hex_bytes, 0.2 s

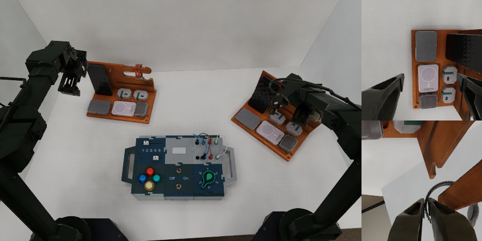R 460 710 371, 69 71 -16, 47 -26 85, 3. L -355 651 477, -15 97 18, 14 -16 98, 67. Camera 871, -2 89 46, 100 2 0

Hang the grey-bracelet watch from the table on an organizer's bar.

82E80E7DE800800800FFF800800800800800800000
